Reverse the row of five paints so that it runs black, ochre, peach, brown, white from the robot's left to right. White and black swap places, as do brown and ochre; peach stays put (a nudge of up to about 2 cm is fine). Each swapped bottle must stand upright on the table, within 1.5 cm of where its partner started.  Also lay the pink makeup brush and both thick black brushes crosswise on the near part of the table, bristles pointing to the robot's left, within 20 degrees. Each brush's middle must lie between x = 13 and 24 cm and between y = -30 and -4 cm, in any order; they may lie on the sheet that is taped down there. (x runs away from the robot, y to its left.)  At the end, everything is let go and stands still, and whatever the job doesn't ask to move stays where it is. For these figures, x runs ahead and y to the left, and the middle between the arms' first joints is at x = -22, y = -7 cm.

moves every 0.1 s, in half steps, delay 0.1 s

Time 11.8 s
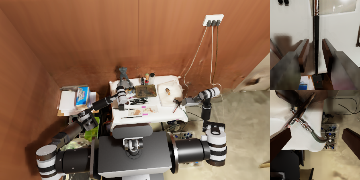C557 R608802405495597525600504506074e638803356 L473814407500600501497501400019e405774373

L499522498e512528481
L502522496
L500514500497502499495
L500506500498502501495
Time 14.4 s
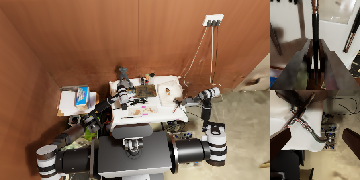C557 R608802405495597525600504506074e638803356 L476809405500600501529501404008e413777369

L524500497499420498500e529500490
L526498496500420500500e523494496
L522498498500420500500
L524500497499418498500
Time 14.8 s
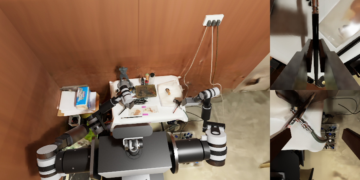C557 R608802405495597525600504506074e638803356 L481808405500600501585500447008e420777366

L526500496500420500500e501480513
L522498498501420502500e497476518
L522500498500420500500
L522502498500420500500
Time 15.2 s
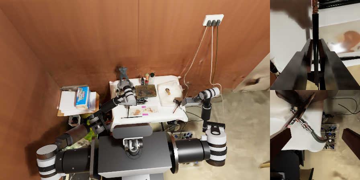C557 R608802405495597525600504506074e638803356 L486809404500600500600500509008e422774367

L522502498500418500500
L522502498500420500500
L522502498500420500500
L521504499500418500500
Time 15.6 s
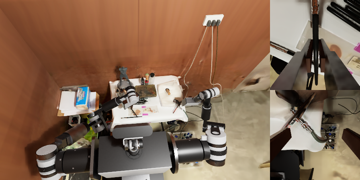C557 R608802405495597525600504506074e638803356 L491809403500600500579500562008e423770369

L522504498500420500500
L522508498501422502500
L521510499501424502500
L514522501500446500500
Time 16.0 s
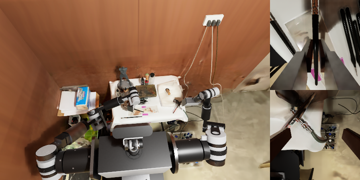C557 R608802405495597525600504506074e638803356 L496811403500600500527500596008e424766372

L507534500500466500500
L503536498500482500500
L502530499
L500518500498500501514
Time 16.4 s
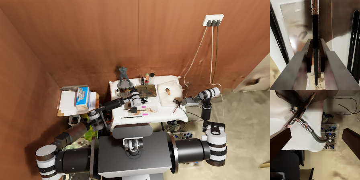C557 R608802405495597525600504506074e638803356 L498818403500600500504500600008e424766371

L500506500498500501511
L500502500
hold
hold
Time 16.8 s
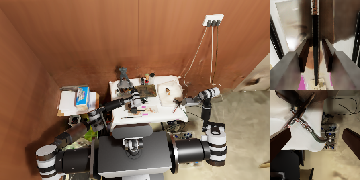C557 R608802405495597525600504506074e638803356 L498819403500600500504500600019e424766371

hold
L500478500
L500456500
L492452526502494499505
L481452551504486500505
L470476574505478501500
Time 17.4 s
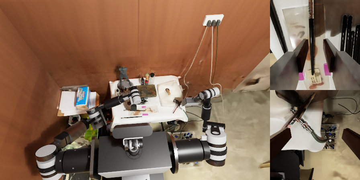C557 R608802405495597525600504506074e638803356 L496811406500600500501500600023e424762373

L463500590504474500500
L463504590504474500500
L464504587504476502500
L471502564503482501500
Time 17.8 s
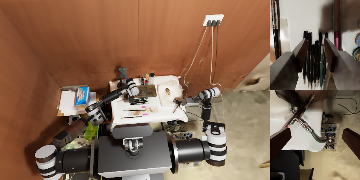C557 R608802405495597525600504506074e638803356 L489810425499600504482496598024e422756376

L479500543503488501500
L490500522501494502500
L499498505
hold
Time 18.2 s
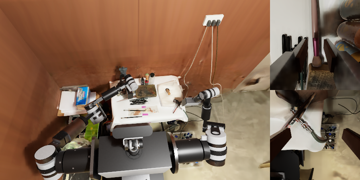C557 R608802405495597525600504506074e638803356 L485811433498600505474495597024e422751378

hold
hold
L498500501
L496500500500498500500
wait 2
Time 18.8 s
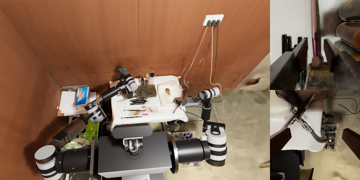C557 R608802405495597525600504506074e638803356 L485810433498600505474495596024e422751378

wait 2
L498514501
L498528501
L500530500
L500526500e504522491
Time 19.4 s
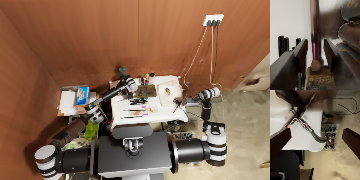C557 R608802405495597525600504506074e638803356 L485814433498600505474495596024e422753377

L499522498e504520491
L501520497
L502512499500500500495
L500506500500500500495
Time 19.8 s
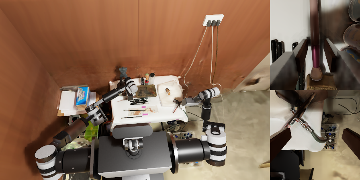C557 R608802405495597525600504506074e638803356 L484819433498600505474495596022e422756376

L500502500500500500495
L500502500500500500495
L500500500500500500495
L500500500500500500495
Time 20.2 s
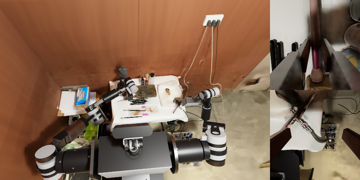C557 R608802405495597525600504506074e638803356 L485819433498600505474495596015e422756376

L500500500500500500495
L500500500500500500495
L499478498500500500495
L498456497499500498508
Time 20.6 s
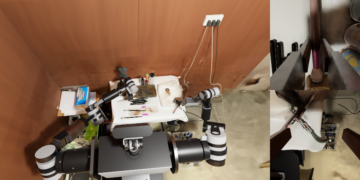C557 R608802405495597525600504506074e638803356 L485818433498600505474495596014e422756376

L500452493
L502454487497500499500
L502474492
L502492499
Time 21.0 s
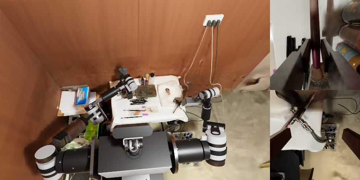C557 R608802405495597525600504506074e638803356 L484809431499600503474497596014e422753377

hold
hold
L502500492500514500500
L505500481500530500500
L507500468498552501500
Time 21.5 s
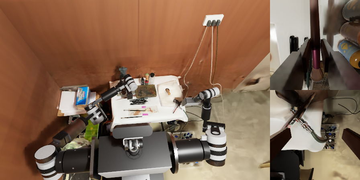C557 R608802405495597525600504506074e638803356 L485808430499600503482497598014e421754377

L508498458498568501500e495532491
L507498454497574499500e494534490
L512500451497578499500
L508500455500578500500
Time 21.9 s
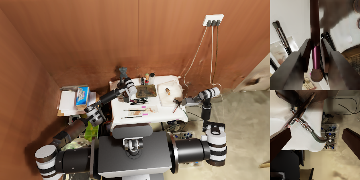C557 R608802405495597525600504506074e638803356 L487808420500600502534498594014e420759376

L508502458500580500500
L508502463498580501500
L507500465498578501500e505516492
L507500468500580500500e507522489
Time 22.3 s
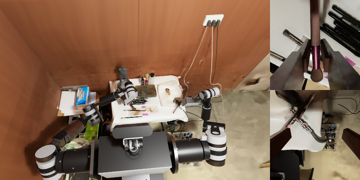C557 R608802405495597525600504506074e638803356 L489808412501600500583499556014e417760377

L508504467500580500500
L506504471501578502500
L506502475501580502500
L506502478500578500500e508518490
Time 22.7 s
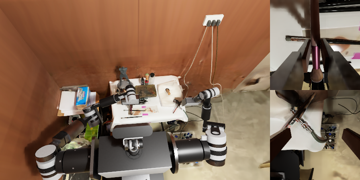C557 R608802405495597525600504506074e638803356 L491809405501600500600499496014e416762376

L504504479500578500500e512526486
L507506477500578500500
L505504481500580500500
L504504484500580500500e507512491
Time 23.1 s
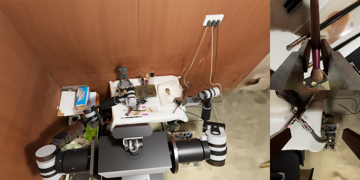C557 R608802405495597525600504506074e638803356 L492809400501600500578499438014e417764375

L504506484501578502500e514522485
L507510480500576500500
L506512483500574500500
L503524489500552500500e507528484
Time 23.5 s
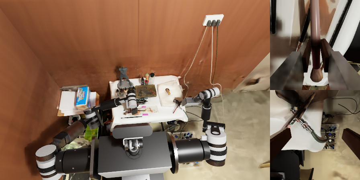C557 R608802405495597525600504506074e638803356 L493811396500600500528500404014e417766374

L500534493500530500500e513548471
L504534491498514501500
L501528497
L499516498500502500514e508530479
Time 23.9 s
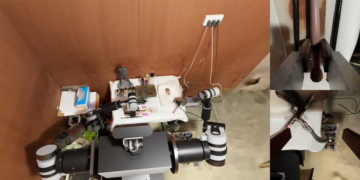C557 R608802405495597525600504506074e638803356 L494817395500600500508500400014e419771371

L497508499500500500511e513530476
L502504496
hold
hold
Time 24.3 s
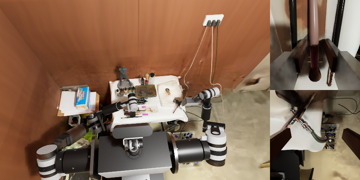C557 R608802405495597525600504506074e638803357 L493819395500600500508500400025e420775368

hold
R479484512504496500460 L500474500
R458470523511492498460 L500450500
R428456536517486497475 L484438519501482490500
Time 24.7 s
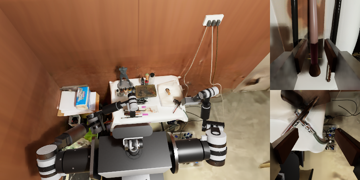C557 R605800406495596527600503508046e636801359 L493815394499600500508500400025e420774368

R408446545520484498489 L465434535502464480500
R396456544519484500495e449470551 L444448550508446474500e440536496
R387468537517484501500e447478541 L430460563514432468500e425552487
R383482530513486502500 L424464564518430468500
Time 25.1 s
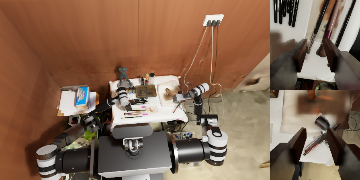C557 R584790415492592539598501520029e625796370 L484802403515599507540501408025e412777369

R377494525511486503500 L422464565520430472500
R380498521511486503500 L430470570522432475500
R378500522508488502500 L433472579528430476500
R381500522508488502500 L446486586527436484500e470522485
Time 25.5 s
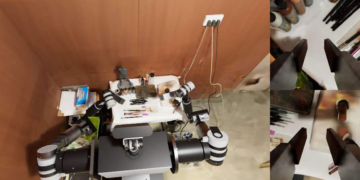C557 R558789421486588546595500530028e610795374 L468794420524590536582501443025e399787365

R377500525509488504500 L457496591528440488500e485514490
R379502531509490504500 L471500573519456493500
R382504536508490502500 L488506549512472497500
R387508544507492503500 L494502525506486499500
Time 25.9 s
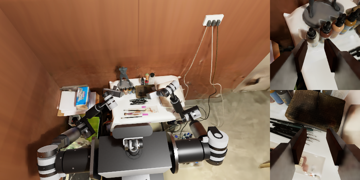C557 R531789428479584551593500537028e595793375 L460793437512580559598500479025e396790363

R391512551507494503500e428492489
R397516557507498503500e427490488
R399518561507500503500
R427514549
